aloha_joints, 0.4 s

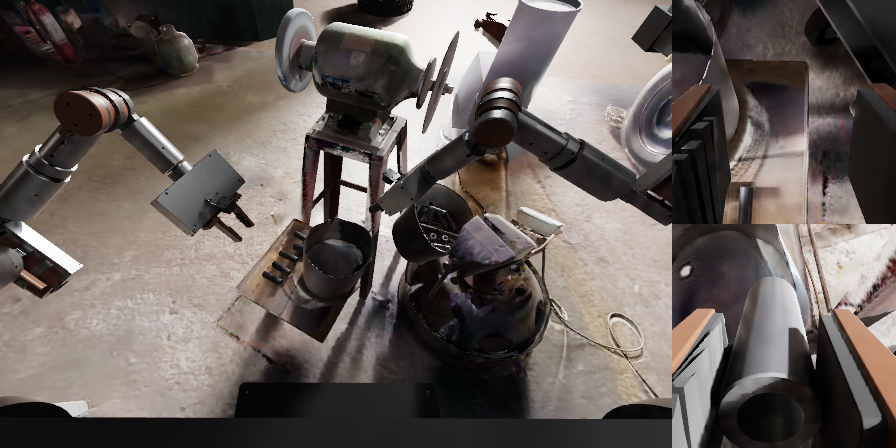R joints -29 61 36 -99 61 83 21, 591 -112 347, 26 42 -87, 75 -65 -8, 21. L joints -127 -62 125 -114 -82 94 43, 494 195 375, -29 -57 -77, -89 45 1, 31. Torso joints 232. Base. Camera 156 -2 856, 59 1 -81, 0 -100 -1
[-2.213, -1.091, 2.188, -1.987, -1.433, 1.643, 0.752, 0.44, -0.510, 1.069, 0.631, -1.735, 1.062, 1.440, 0.375, 0.29, 0.232, 0.000, 0.000, 0.000]

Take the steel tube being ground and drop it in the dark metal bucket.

[-2.213, -1.090, 2.188, -1.987, -1.433, 1.643, 0.752, 0.44, -0.512, 0.717, 0.750, -1.726, 1.364, 1.519, 0.239, 0.21, 0.232, 0.000, 0.000, 0.000]
